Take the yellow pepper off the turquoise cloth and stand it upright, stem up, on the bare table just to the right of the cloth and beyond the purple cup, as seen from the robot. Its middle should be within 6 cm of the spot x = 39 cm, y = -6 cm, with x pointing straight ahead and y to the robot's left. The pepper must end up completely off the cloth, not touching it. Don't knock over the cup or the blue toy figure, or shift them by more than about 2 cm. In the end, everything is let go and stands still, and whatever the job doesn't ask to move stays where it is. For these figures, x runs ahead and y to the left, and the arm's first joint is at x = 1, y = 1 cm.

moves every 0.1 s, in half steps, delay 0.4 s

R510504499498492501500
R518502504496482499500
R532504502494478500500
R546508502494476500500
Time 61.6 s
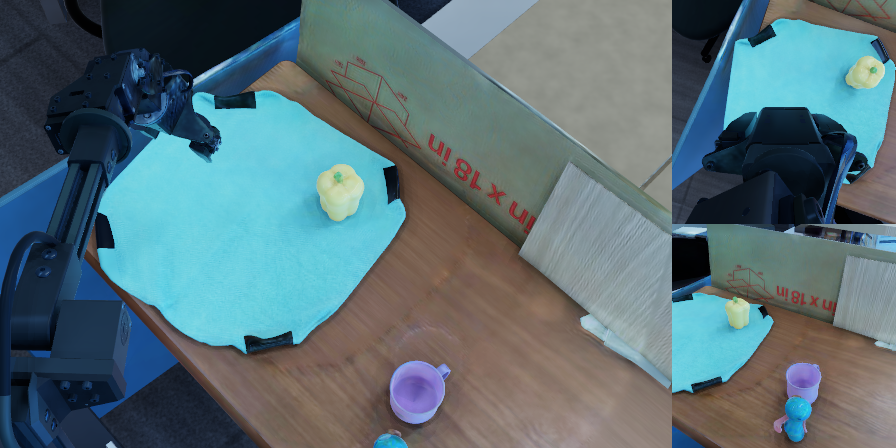C561 R463670367517594531410502543052

R560512501490474501500
R568516501490472501500
R577516500490472501500
R579516500488472501500
R579518500486470502500
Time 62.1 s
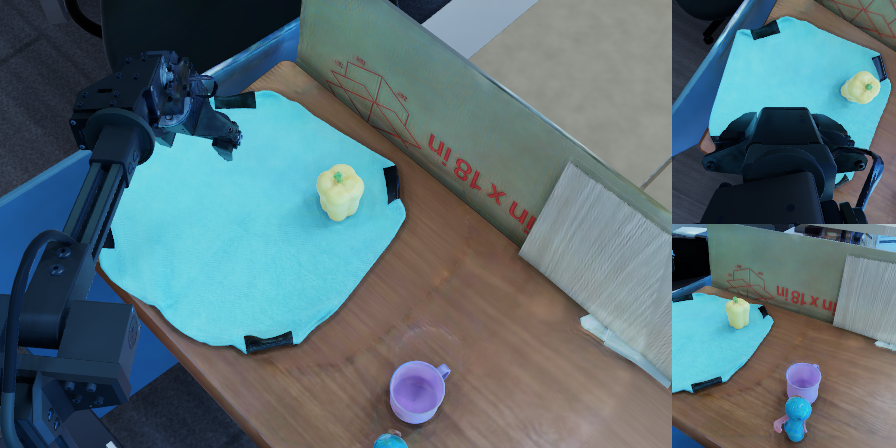C561 R470671366511595529402505520052

R578520498488468501500
R551514499492484500500
R543516499492484500500
R542516501492472500500
R533514502494480502500
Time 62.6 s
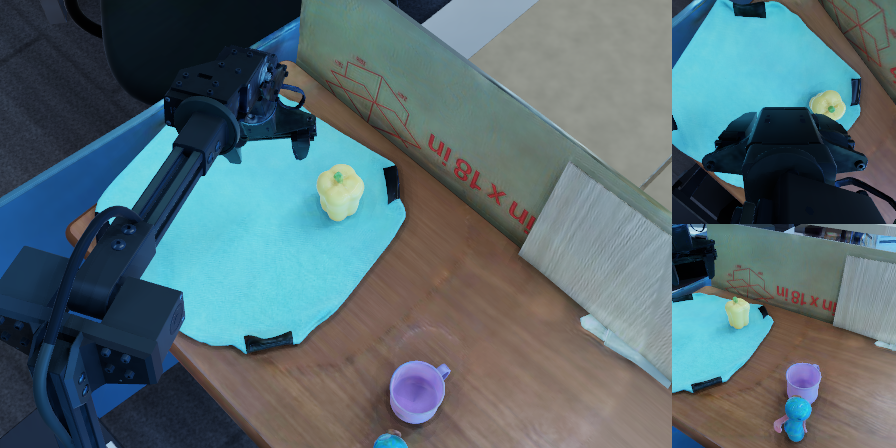C561 R487675367504598520401507487052

R529516501492482502500
R525516502492476500500
R520514505494480500500
R515514502494480500500
R513512503494478500500
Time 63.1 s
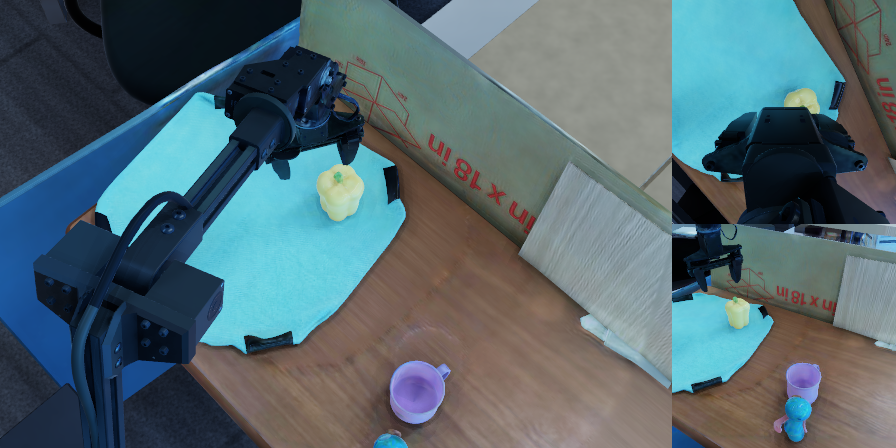C561 R496678366502599513405506469052

R511512501492482500500
R511512501493480498500
R511514501493476498500
R507508502496486499500
R507506502496492499500
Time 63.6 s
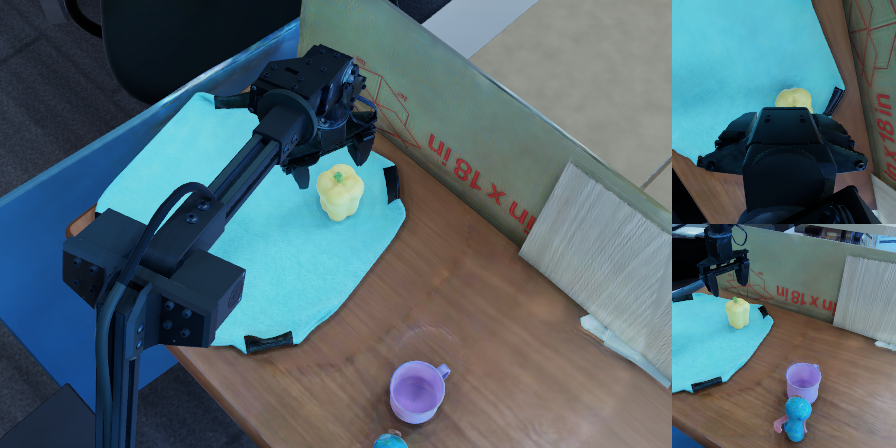C561 R498681367499600507412502453052

R507506502497490497500
R505506503498492499500
R505502503
R503500503
hold
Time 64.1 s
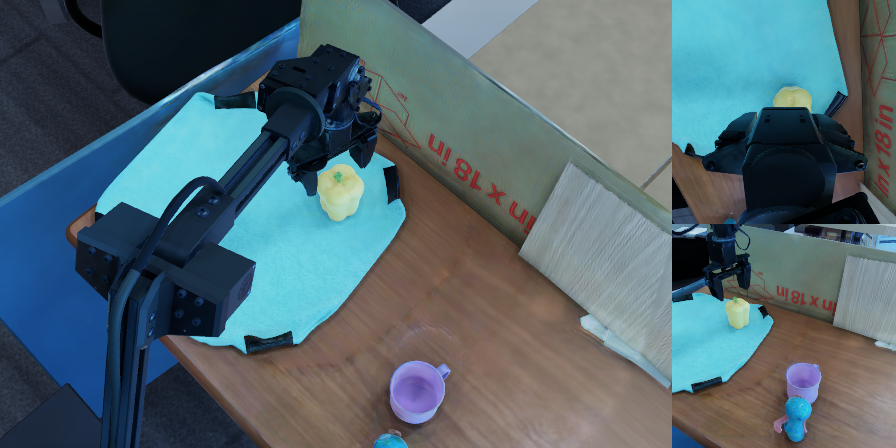C561 R500684367499600502418500443052

hold
hold
hold
hold
hold
hold
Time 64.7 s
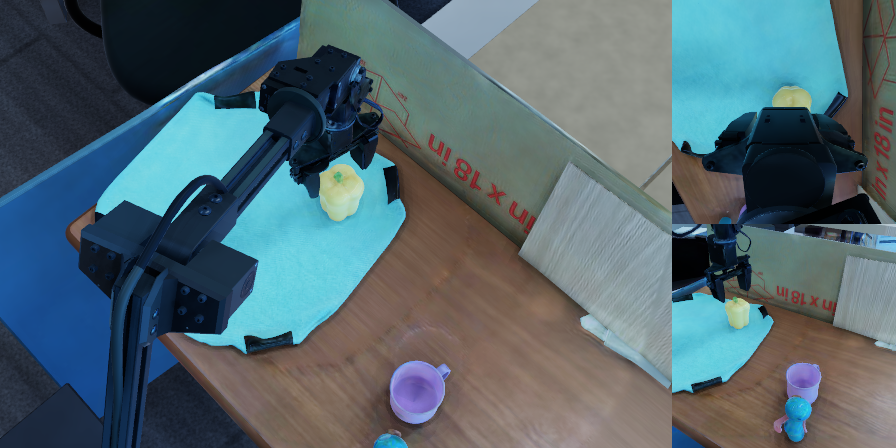C561 R500684367499600502419500442052

hold
R506508498
R509518496
R509528496500502500500
R506530498
R501532498500502500500
R499528498
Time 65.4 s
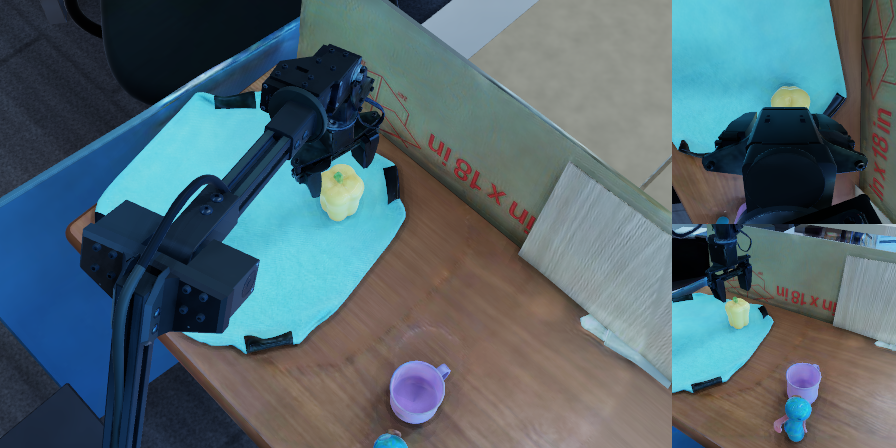C561 R501685368499600502419500441052

R500520500
R500518500
R499518498
R499518498
R499514498
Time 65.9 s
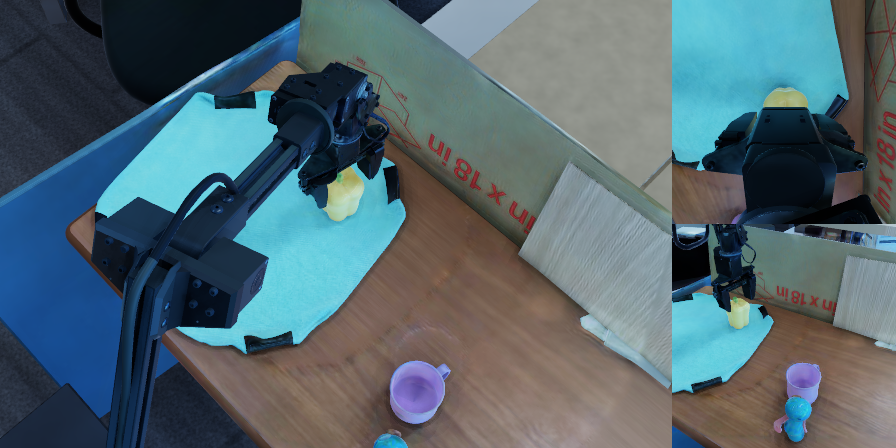C561 R502691368499600503419501441052

R500514500
R500516500
R499512498500502500492
R499506498500502500492
R500502500500502500484
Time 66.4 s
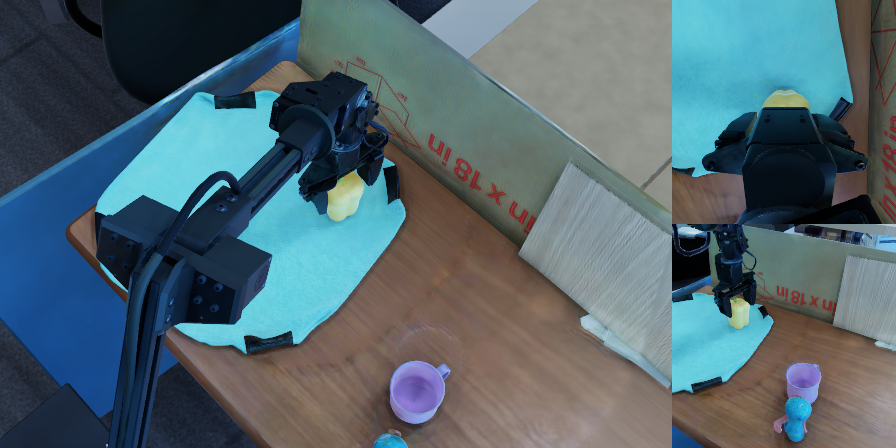C561 R502694368499600503419501441052

R500502500500502500484
R500502500500502500484
R500502500499502498484
R500502500500502500492
R500502500500500500492
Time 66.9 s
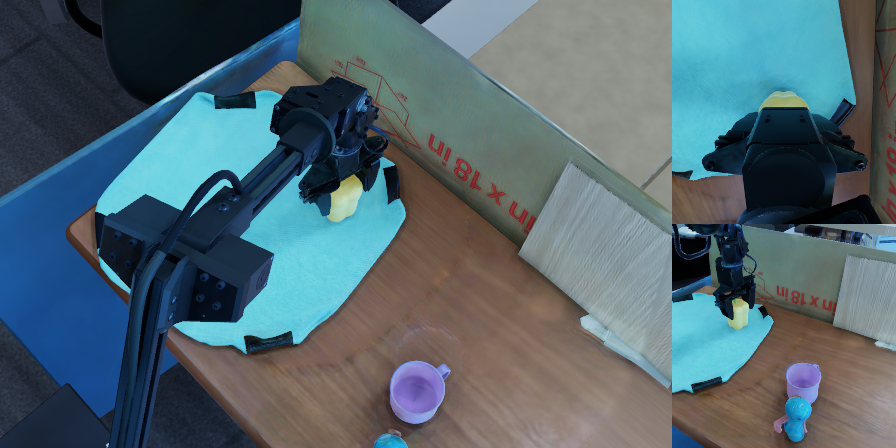C561 R501695368499600503419501441043

R500502500500500500492
hold
hold
hold
hold
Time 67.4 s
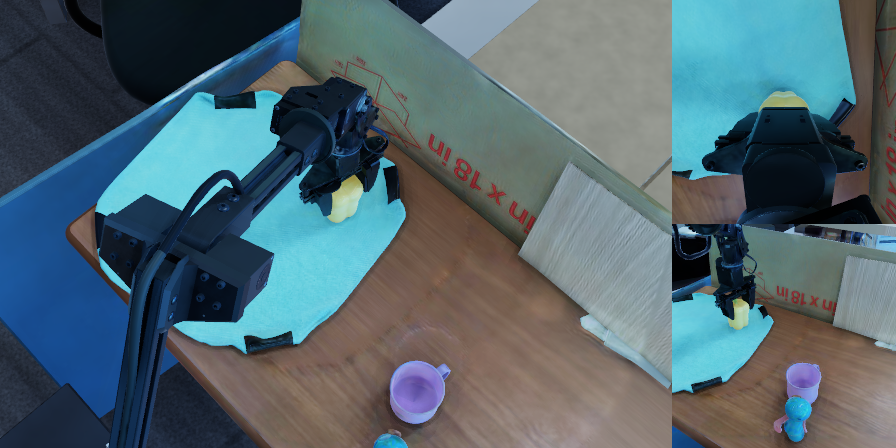C561 R502695367499600502419501441042

hold
R503482495
R508462492
R534444470502510499490
R555436450502518499490
R565444441503520497490
R566462443505520497490
R560474445504520499490
R538482463502514499490
R537488461502514499490
R544494455502516499490
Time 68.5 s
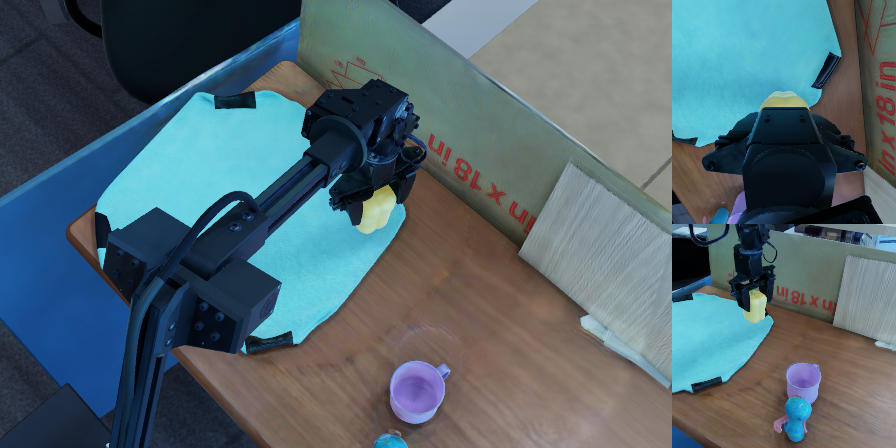C561 R512687357499600501413500451042

R554496446502522499490
R539494461502516499490
R536504464502516499490
R539514461502516499490
R543518460502518499490
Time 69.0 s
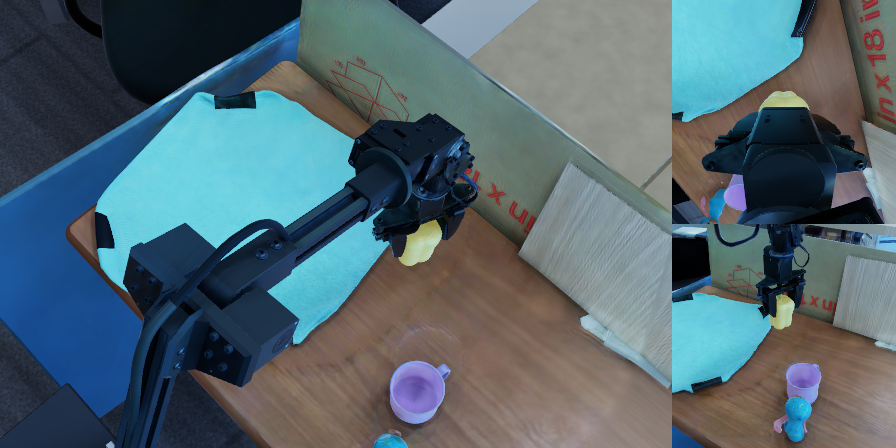C561 R523686347499600501407499464042

R533510469502514499490
R521518478500512500490
R517520485502512499490
R515522486502512499490
R513518486501510502490
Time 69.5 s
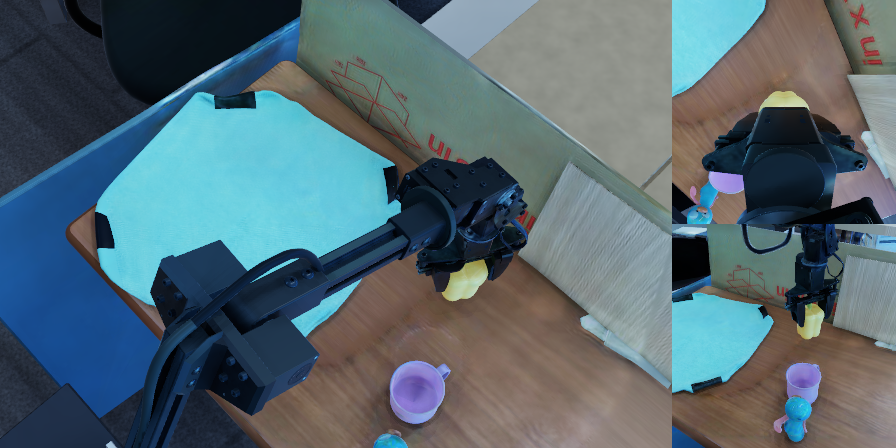C561 R532688338500600502403501476042

R508514490501510502490
R505514495502508499490
R504514499
R501512498
R499512498
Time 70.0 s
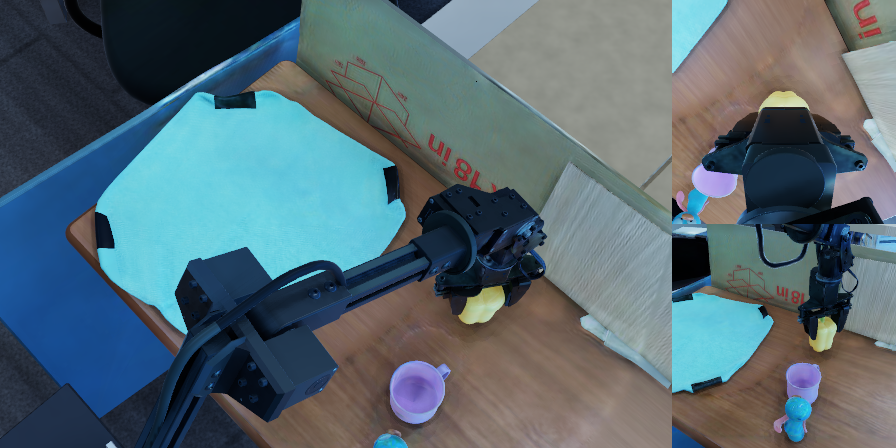C561 R536692335500600502402501482042

R499514498
R500508500
hold
hold
hold
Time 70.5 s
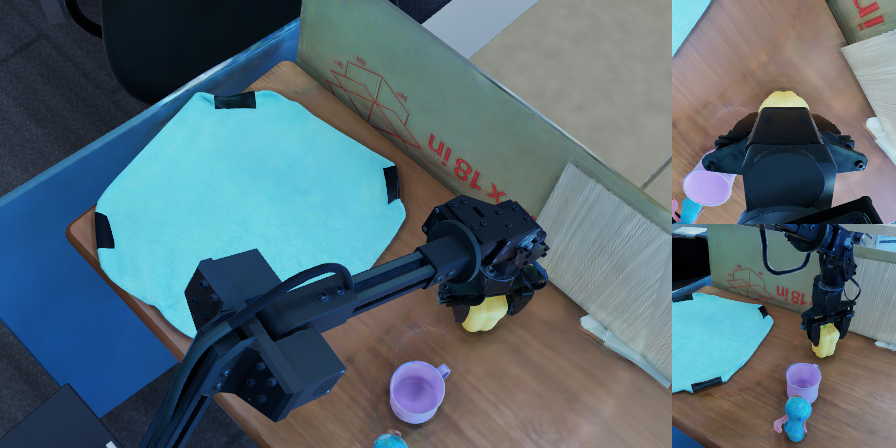C561 R537695334502600502401502483042

R498502501501502502514
R500502500501502502510
R500502500500502500507
hold
hold
hold
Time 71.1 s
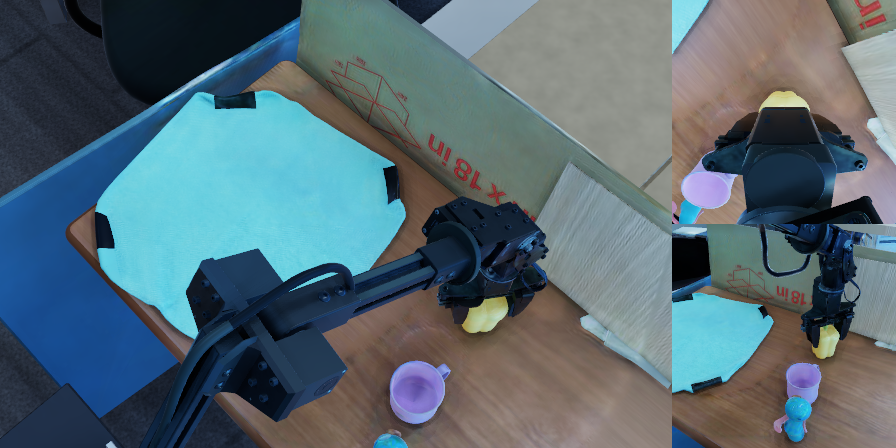C561 R537696334501600502401501483050

R501482502
R501466502
R501446502
R501430502
R496420499
R488420493
R482436488
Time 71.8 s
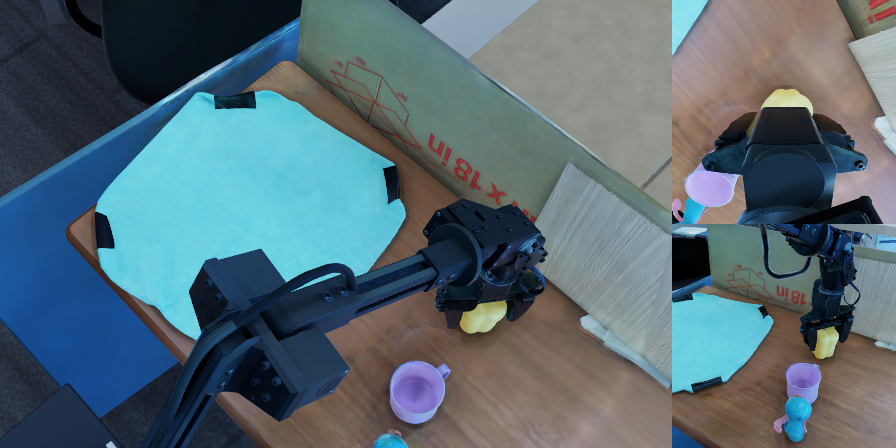C561 R535695333498600500401498484050

R480448487
R485468491
R493484496
R498492499
R498492499
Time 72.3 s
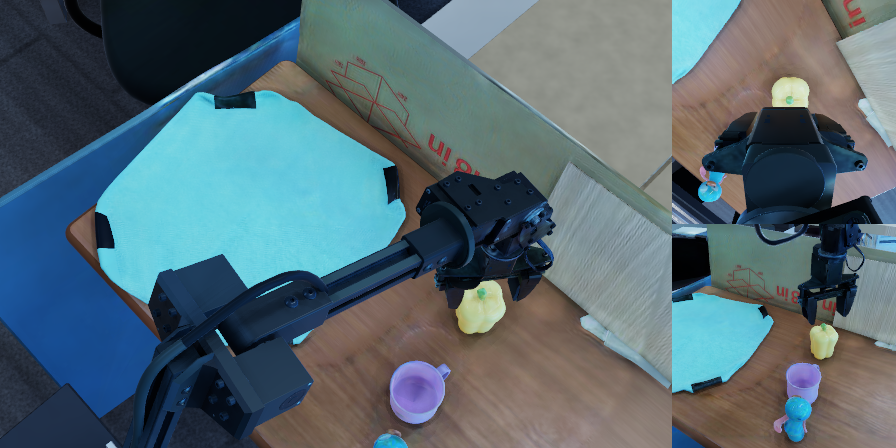C561 R533679332500600501401500484050

R498492501
R500492500
R500494500
R500494500
R498496499
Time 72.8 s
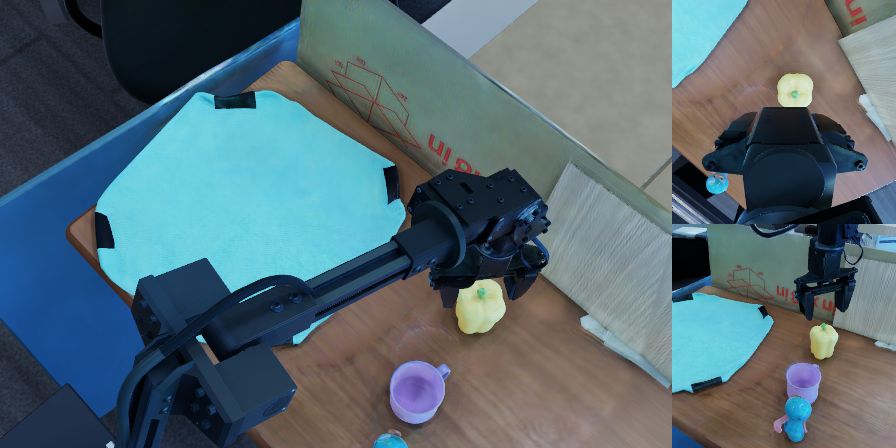C561 R533678331501600502401501484050

R499496498
R500494500
R500494500
R500494500
R498494501
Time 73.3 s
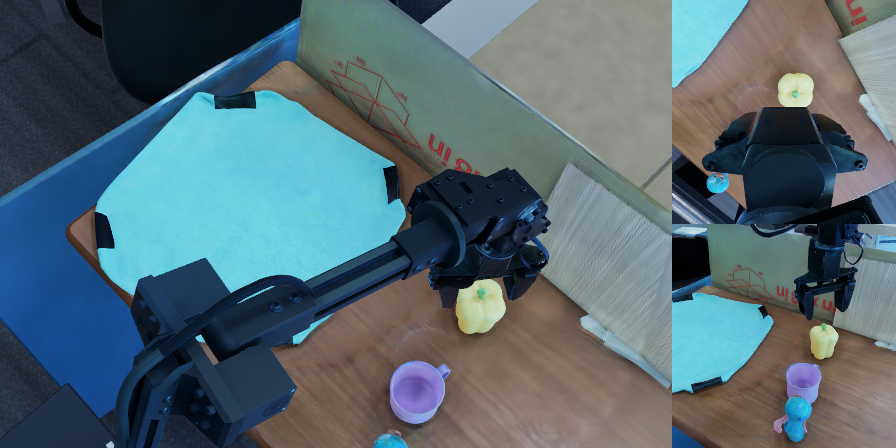C561 R533678331500600502401501484050

R500494500
R500494500
R500494500
R500494500
R500494500
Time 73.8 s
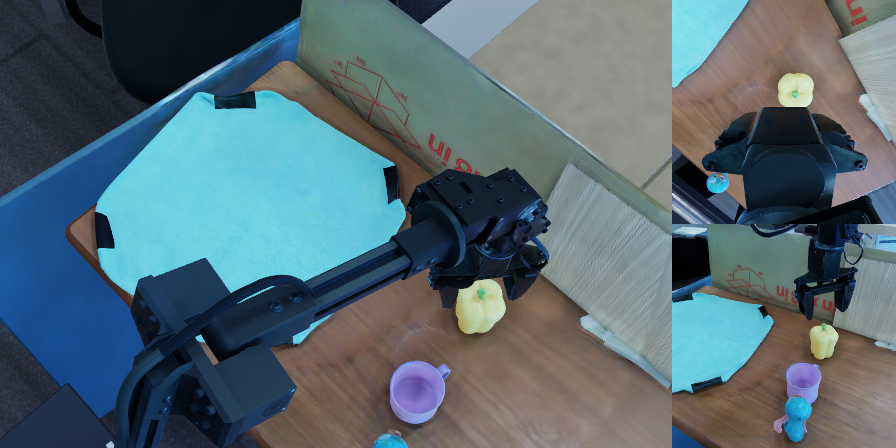C561 R533678331500600502401501484050

R499496498
R499496498
R500494500
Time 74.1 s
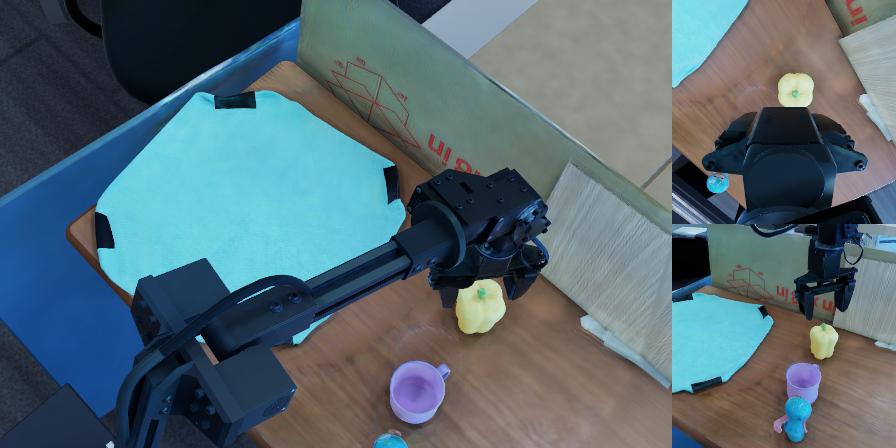C561 R533678331500600502401501484050

R500496500
R500496500
R500496500
done
